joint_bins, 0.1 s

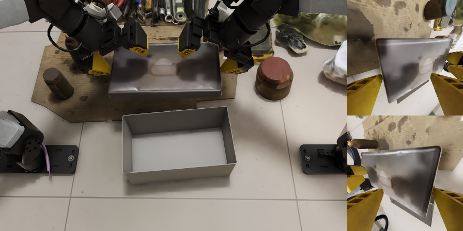R joints 54 86 70 -47 -17 60, 167 -40 163, 0 52 -85, -2 -85 -52, 94. L joints -40 72 59 -55 22 -49, 171 133 163, 2 -51 -86, 8 -85 51, 94. Camera -258 -6 707, 47 5 -88, 2 -100 -5

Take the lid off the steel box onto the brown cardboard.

126 132 127 132 127 126 255 132 132 126 132 130 132 255
